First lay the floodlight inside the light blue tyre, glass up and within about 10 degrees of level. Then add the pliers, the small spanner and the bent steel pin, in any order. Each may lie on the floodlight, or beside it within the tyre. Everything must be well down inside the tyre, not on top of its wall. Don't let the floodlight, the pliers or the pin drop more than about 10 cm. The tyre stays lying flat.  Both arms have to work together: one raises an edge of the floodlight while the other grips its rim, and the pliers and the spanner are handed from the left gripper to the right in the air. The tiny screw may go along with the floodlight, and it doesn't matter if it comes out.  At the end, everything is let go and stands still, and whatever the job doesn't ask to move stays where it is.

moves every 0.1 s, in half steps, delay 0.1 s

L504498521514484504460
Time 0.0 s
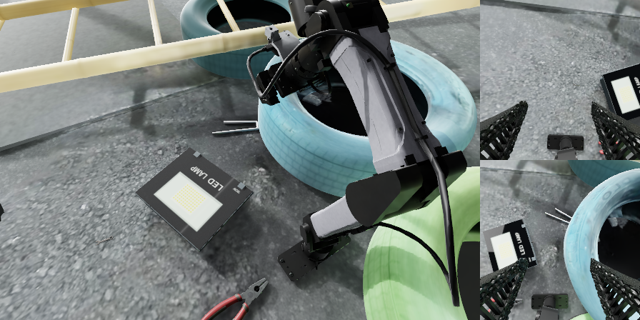C552 R521598375476586544587499550094 L388598297474587543585500553094

L507496544531468507460
L549508566547460503470
L580504578563452503490
L609506579572454492495
L616506576578452481500
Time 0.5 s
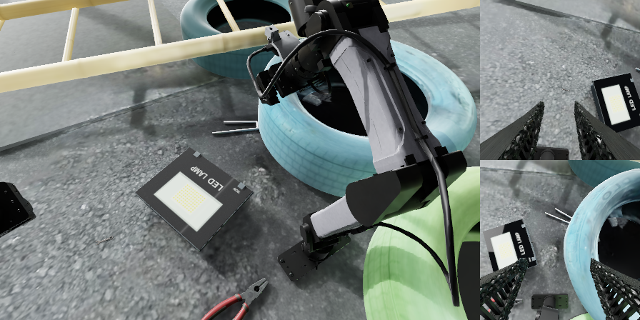C552 R521598375476586544587499550094 L405608307471580553579489560046

L616506567581452469500
L624506562583456458500
L628500551585458443500
L632496541585460432500
L634494526581466418500
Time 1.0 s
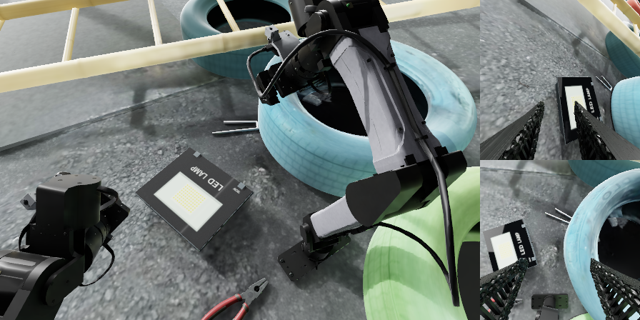C552 R521598375476586544587499550094 L437620316480563575566451558046

L637492516576470410500
L623492508567476414500
L609492504558480423500
L576502501539486446500
L555516498520494470500
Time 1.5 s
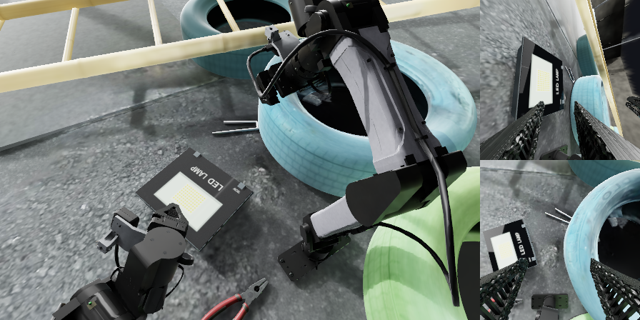C552 R521598375476586544587499550094 L463628314499544590539418541046

L525504501513494482500
L507492504510494487500
L498484503511492490500
L495486504509494493500
L495490501507494497500
